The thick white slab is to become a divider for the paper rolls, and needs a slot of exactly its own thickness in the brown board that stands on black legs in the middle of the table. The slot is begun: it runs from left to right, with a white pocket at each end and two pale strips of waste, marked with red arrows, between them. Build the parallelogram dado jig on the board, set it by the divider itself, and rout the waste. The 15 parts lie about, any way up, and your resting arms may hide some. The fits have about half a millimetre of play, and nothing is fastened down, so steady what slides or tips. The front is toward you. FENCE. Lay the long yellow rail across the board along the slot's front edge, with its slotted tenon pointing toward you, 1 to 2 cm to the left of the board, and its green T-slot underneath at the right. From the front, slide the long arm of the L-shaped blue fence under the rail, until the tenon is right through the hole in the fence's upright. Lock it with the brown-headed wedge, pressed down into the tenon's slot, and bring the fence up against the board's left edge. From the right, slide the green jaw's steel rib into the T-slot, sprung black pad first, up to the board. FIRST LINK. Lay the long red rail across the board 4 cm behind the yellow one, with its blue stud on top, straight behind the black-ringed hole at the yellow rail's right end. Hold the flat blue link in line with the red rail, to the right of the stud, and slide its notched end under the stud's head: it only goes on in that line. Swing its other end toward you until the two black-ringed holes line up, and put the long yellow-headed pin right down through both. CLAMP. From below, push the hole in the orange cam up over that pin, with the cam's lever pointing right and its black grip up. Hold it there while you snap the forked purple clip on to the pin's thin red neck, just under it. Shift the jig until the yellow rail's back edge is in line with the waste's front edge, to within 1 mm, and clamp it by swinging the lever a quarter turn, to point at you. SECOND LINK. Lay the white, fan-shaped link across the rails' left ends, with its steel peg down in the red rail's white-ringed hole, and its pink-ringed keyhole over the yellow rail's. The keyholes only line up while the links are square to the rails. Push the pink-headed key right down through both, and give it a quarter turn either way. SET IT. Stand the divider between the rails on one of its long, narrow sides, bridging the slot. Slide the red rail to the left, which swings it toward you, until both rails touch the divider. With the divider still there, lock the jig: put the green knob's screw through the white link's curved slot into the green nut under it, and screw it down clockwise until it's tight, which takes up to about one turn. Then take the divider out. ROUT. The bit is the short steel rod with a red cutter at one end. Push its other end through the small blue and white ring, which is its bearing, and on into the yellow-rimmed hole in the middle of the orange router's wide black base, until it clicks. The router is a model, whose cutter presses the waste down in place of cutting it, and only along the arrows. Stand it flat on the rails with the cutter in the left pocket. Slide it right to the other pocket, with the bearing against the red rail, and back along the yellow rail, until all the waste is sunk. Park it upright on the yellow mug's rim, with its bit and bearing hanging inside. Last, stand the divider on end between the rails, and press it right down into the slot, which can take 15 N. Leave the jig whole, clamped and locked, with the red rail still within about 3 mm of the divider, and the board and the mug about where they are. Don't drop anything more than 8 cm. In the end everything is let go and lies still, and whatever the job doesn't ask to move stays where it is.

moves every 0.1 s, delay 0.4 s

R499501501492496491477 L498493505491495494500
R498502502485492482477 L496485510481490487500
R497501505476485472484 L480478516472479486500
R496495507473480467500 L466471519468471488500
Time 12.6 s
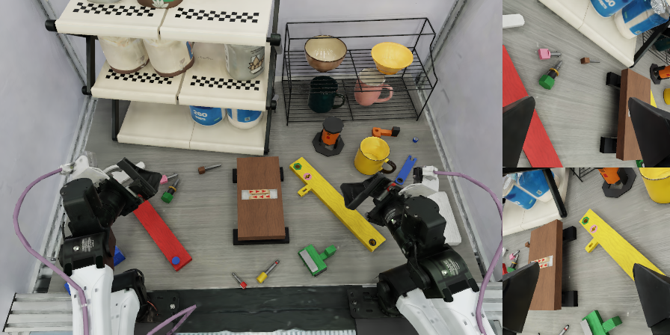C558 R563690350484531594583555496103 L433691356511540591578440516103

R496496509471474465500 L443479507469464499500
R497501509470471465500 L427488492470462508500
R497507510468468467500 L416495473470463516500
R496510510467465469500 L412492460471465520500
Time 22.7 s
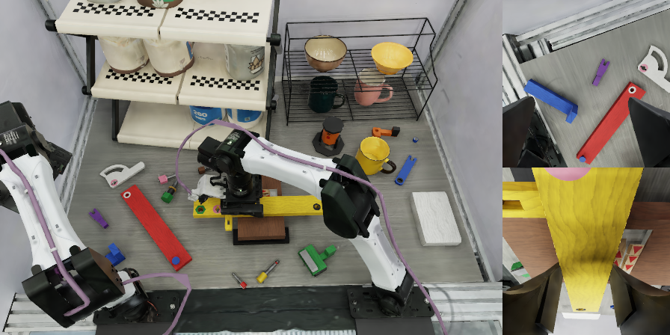C558 R501719352501600501495499600050 L382679343446582518529498596103

R501497499
R501499498
R502500498
R502501498
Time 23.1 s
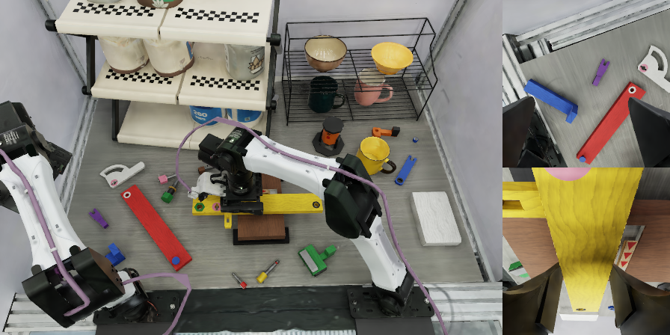C558 R500718353499600502495498600050 L382679343446582518529498596103

hold
hold
hold
hold
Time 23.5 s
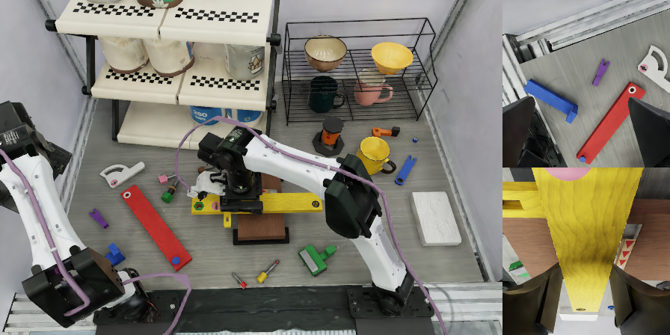C558 R500717353499600502495498600050 L382679343446582518529498596103

R501503500500500498490
R502506500500501495490
R503507500500501495490
R502510501500501495490
R503517500499501495490
R503517500499501495490
R503517500499501495490
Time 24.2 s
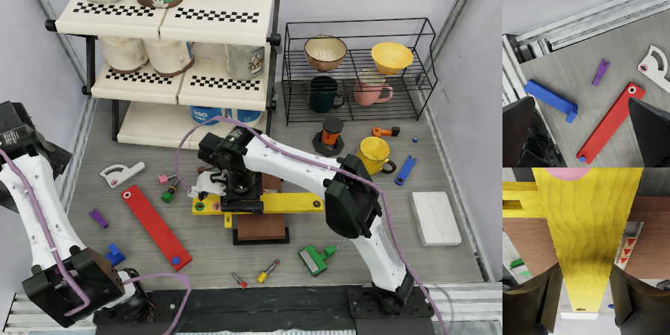C558 R501716353499600502495498600050 L382679343446582518529498596103

R503517500499501495490
R504517500499501495490
R504517500499501495490
R504516499499501495490
R503513499499501496490
R502508499
R500502499
hold
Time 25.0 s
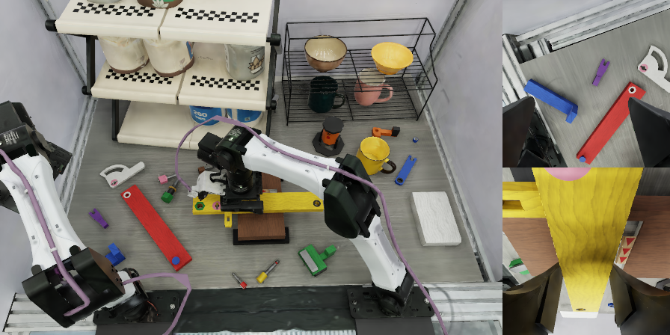C558 R501717353501600502495498600050 L382679343446582518529498596103

hold
R499501500500499500517
R500501500500499500517
R499501500500499500516
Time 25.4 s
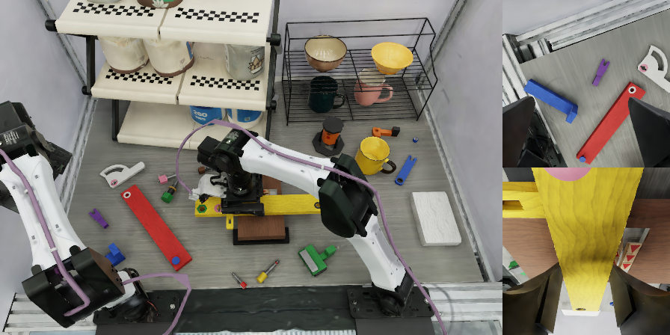C558 R502720353504600501496499600050 L382679343446582518529498596103

hold
hold
hold
hold
